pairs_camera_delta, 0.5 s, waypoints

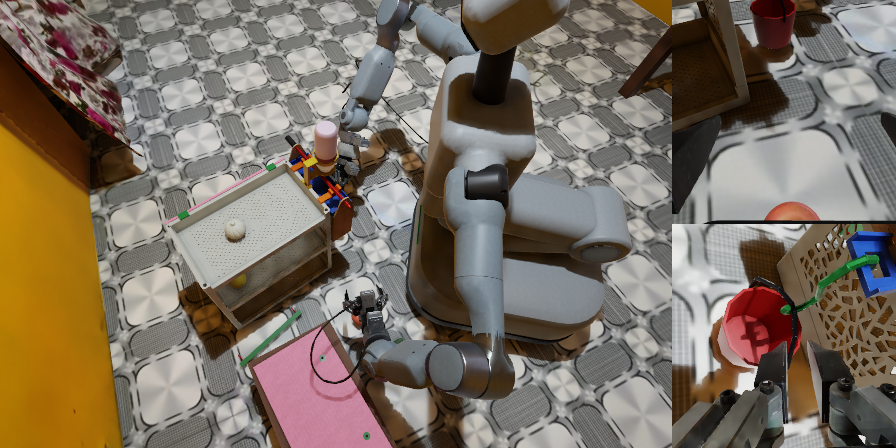R 1 -102 1429, -23 93 28, -81 -2 -58, 15. L 83 208 1241, -13 -49 86, 99 -16 6, 98. Camera 1366, 0 -50 -87

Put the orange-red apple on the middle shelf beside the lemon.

R: position x=+0 y=+0 z=+0 rotation rx=-0.3 ry=-0.3 rz=+0.2 grip=+1 | L: position x=+24 y=+145 z=+34 rotation rx=-12.2 ry=-2.4 rz=-6.8 grip=+1
